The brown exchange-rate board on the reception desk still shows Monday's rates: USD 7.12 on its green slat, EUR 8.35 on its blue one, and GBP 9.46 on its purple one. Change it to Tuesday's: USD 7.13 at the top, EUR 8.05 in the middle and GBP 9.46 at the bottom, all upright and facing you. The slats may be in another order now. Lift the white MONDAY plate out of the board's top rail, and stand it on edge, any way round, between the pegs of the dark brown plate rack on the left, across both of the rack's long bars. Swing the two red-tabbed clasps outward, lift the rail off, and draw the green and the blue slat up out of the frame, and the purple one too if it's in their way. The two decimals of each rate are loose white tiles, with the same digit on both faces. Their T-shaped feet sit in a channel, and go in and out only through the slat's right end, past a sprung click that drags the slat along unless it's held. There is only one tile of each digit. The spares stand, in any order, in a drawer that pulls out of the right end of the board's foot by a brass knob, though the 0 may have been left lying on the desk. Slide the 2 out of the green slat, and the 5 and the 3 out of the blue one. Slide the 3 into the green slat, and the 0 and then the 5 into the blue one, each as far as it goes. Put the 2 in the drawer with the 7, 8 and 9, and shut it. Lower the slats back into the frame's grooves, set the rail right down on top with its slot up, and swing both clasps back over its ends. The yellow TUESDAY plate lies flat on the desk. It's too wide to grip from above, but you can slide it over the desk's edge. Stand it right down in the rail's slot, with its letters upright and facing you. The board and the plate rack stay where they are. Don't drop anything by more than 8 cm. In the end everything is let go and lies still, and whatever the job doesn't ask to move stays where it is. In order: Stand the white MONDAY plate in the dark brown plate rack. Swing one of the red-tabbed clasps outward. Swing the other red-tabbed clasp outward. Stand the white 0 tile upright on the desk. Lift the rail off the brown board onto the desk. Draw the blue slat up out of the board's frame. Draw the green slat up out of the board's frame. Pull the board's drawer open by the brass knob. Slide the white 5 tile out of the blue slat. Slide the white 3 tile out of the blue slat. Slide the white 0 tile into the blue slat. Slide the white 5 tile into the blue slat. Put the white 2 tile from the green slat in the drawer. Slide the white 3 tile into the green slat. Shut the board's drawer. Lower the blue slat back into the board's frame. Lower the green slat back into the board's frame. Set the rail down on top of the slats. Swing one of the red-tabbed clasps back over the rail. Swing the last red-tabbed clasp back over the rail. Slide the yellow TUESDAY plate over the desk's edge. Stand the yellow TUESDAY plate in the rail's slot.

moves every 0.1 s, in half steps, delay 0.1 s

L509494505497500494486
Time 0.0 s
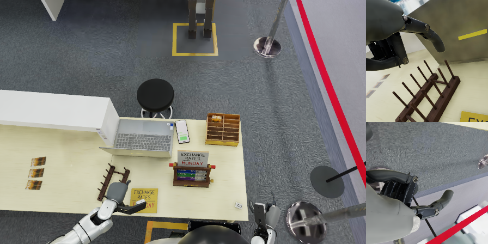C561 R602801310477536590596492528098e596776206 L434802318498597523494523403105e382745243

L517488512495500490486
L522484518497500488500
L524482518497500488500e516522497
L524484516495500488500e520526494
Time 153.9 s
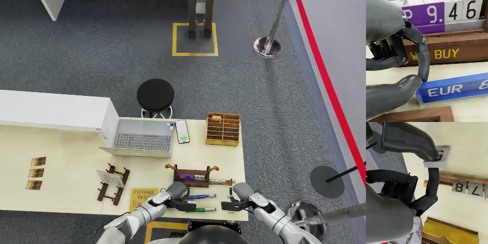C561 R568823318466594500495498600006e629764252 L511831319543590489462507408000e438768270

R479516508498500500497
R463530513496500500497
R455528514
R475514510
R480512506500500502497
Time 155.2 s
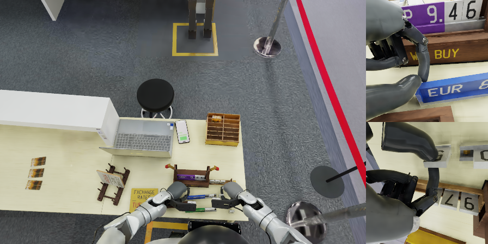C561 R557834321465594497496502600006e617769257 L511831319543590489462507408000e438768270

R490506503
R494504503
hold
hold
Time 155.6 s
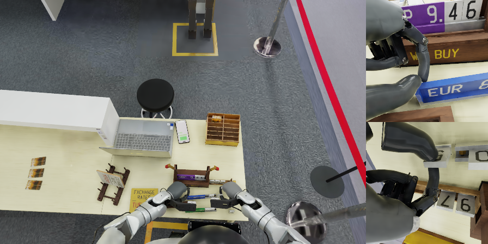C561 R556835322465594497496502600006e616770257 L511831319543590489462507408000e438768270

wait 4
R498500502506502501497
R496500502510502501497
R496504496
R494502497
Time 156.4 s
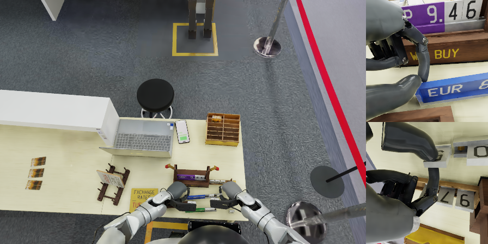C561 R555834322465594502497497600006e615770257 L511831319543590489462507408000e438768270

R492502499
R492502499
R492502497
R490500497
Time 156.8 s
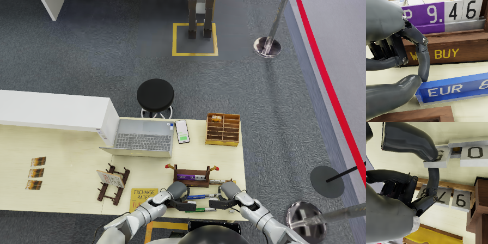C561 R554835322465594502497497600006e614770257 L511831319543590489462507408000e438768270

R488500497
R488500497
R490500497
R490500497
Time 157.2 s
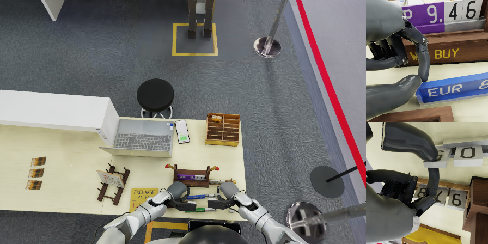C561 R552835322465594502497497600006e614771257 L511831319543590489462507408000e438768270

R488500497
R488500497
R488500497
R488502497
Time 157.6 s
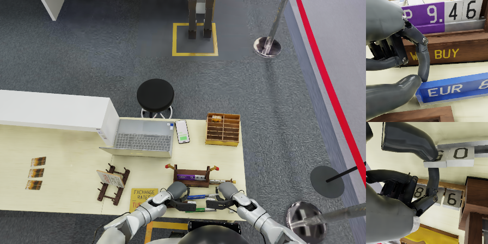C561 R550835322465594502497497600006e613771257 L511831319543590489462507408000e438768270

R486502497
R490500497
R492500497
R490500497
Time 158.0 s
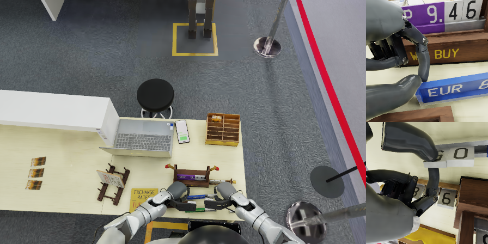C561 R548835322465594502497497600006e611772257 L511831319543590489462507408000e438768270

R486500497
R488500497
R490500497
R488500497
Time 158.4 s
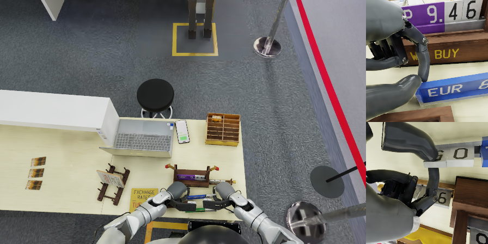C561 R546835322465594502497497600006e610772258 L511831319543590489462507408000e438768270

R486500497
R490502497
R496502498
R496500498
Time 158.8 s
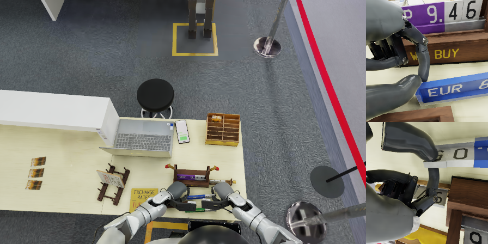C561 R545835322465594502497497600006e609772258 L511831319543590489462507408000e438768270

R496500498
hold
hold
R500500500
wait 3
R500500500500500500514
R500500500500500500509
hold
hold
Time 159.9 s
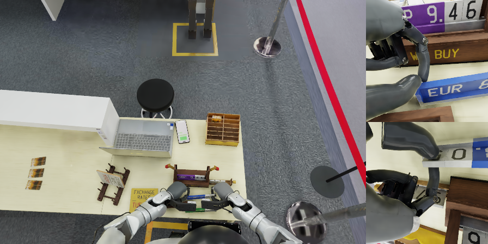C561 R544835322465594502497497600010e609772258 L511831319543590489462507408000e438768270

hold
hold
R502500500500500500513
R502500500500500500513
R502500500500500500507
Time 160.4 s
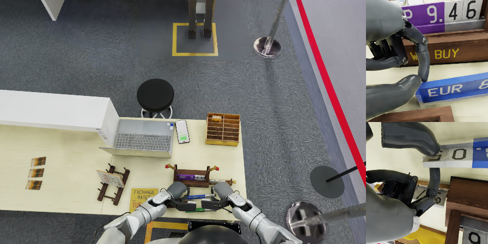C561 R544835322465594502497497600015e609772258 L511831319543590489462507408000e438768270

hold
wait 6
R500478500 L494486497
R500456500 L490470497500500498500
R501466490502502496500 L493472491
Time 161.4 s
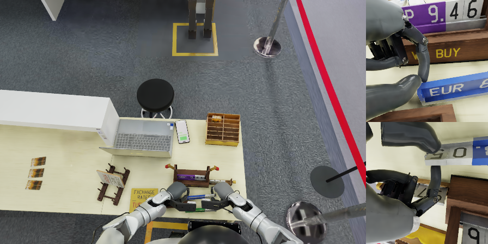C561 R544833321465594501497497600019e610772258 L510831319542590489462506408000e436768269

R500484480501502494500 L496484482
R497494470499502494500 L500490476
R499496470501502494500 L502490476
R497496472501502494500 L502490480
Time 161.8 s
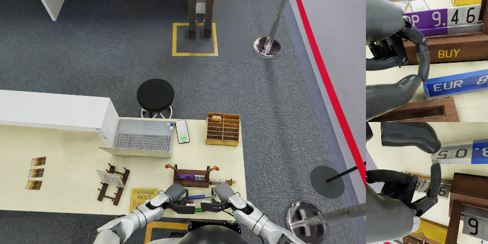C561 R544828318468595503499496600020e613772255 L509827315543590489462507408000e431769267

R498500474499502492500 L504492478
R498502476499502492500 L504494478
R498502478499502494500e491512471 L504494478
R498502480499502494500e489514467 L504494482
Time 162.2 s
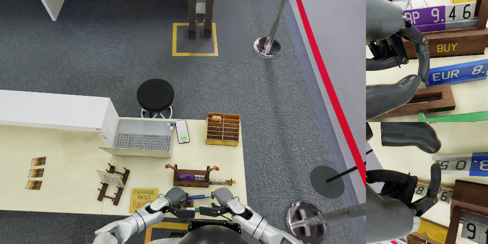C561 R544827313474596504500496600020e614772252 L509827310543590489462507408000e428770264

R496502480 L505494484
R496502482502502496500 L505494486
R499502486501502494500 L505494486
R497502486e486512473 L505494488
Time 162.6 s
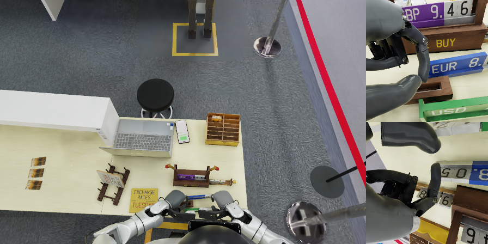C561 R544828310476597505502495600020e613774247 L509827307543590489462506408000e427770262

R499500488500500496500e483514467 L505494489
R497500486 L505492491
R497500490500502498500 L505492491
R499500494 L505492493
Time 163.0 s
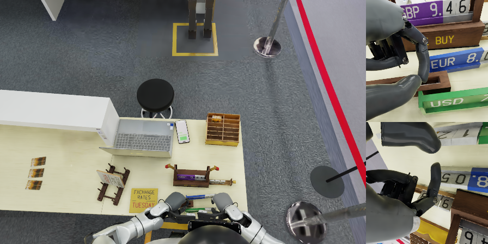C561 R544828307479598505502496600020e611776242 L509827304543590489462506408000e426770260

R497500494502502496500e480510474 L506496497
R497502494501504494500e471514470 L504500500
R493502491500504496500 L504502500
R497502494499502494500 L508500497
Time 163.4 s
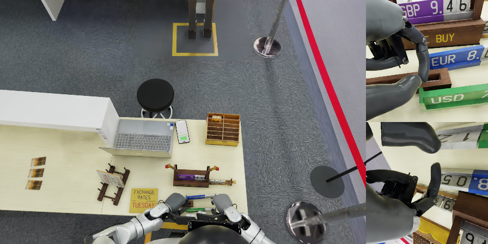C561 R543828306482598506503495600020e608778239 L509828304543590489462506408000e426770260

R497500494501502492500e474510478 L508500497
R495500494501504492500e467512471 L508500497
R493502491500504496500 L506500499
R495500494499504494500 L508500499
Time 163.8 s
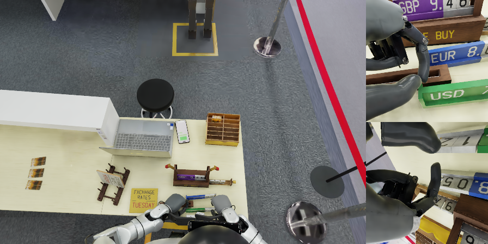C561 R543828305488599507504494600020e604779235 L509830303543590489462506408000e427771259

R498500496499504492500e472506478 L508500499
R496500496e468508475 L508498499
R495502494 L506494499
L506492501
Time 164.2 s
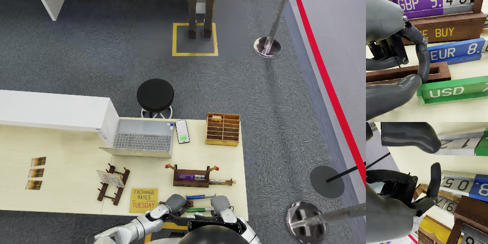C561 R543828304492599507506493600020e599780232 L509831303543590489462506408000e428771259

L506492501
L506492501
L506492501
L504494502
L504496502
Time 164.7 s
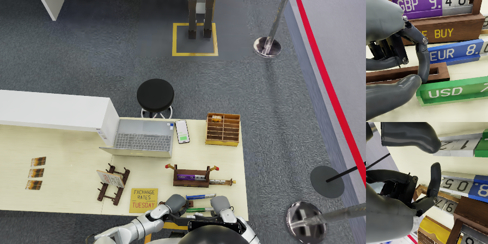C561 R543828304492599507506493600020e599780232 L509830302543589489462507408000e428771259

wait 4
L502502500
L502504500502502500500
L500506500
L500508502
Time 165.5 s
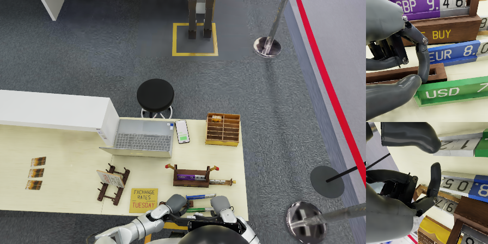C561 R543828304492599507506493600020e599780231 L510830302544589489461508408000e428771259

L500508500
L500508500
L498508500
L498508500
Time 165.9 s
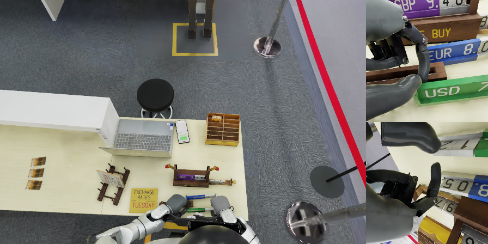C561 R543828304492599507506493600020e599780231 L510831303544589490461509408000e430771259

L498508500
L500500500500500500500
L500500500
hold
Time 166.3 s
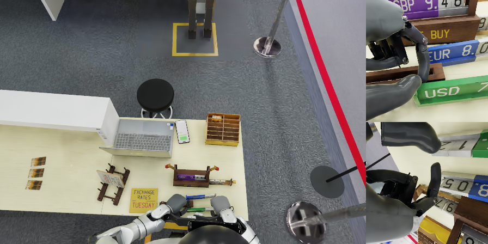C561 R543828304492599507506493600020e599780231 L511831303545589490461509408000e430771260

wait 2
L498504500
L500506500
L500504500
L498504500
L498504498
L498504498
L498504500
L498504500
L498504498
L496504498
R506512501 L496504498
R510526503502500500500 L498504498
